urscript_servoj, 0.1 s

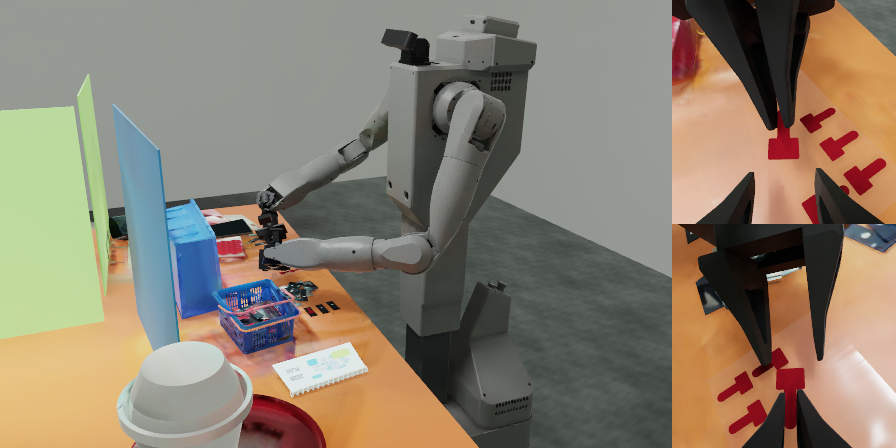R joints -9 -52 31 92 -26 -20 57, 489 -219 58, 8 78 -62, 92 -29 -25, 7. L joints 24 9 -43 -70 -7 1 69, 499 -173 42, -23 -84 -50, -96 29 -5, 37. Camera 954 1706 883, -32 -88 -34, -94 34 0
servoj([-0.1547, -0.9035, 0.5479, 1.5990, -0.4484, -0.3477, 1.0027]) # right
rq_move(234) # right
servoj([0.4172, 0.1535, -0.7531, -1.2263, -0.1219, 0.0162, 1.1995]) # left
rq_move(151) # left

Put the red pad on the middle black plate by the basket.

servoj([-0.1577, -0.9028, 0.5466, 1.5975, -0.4490, -0.3423, 1.0050]) # right
rq_move(244) # right
servoj([0.4201, 0.1524, -0.7510, -1.2303, -0.1182, 0.0087, 1.1983]) # left
rq_move(148) # left
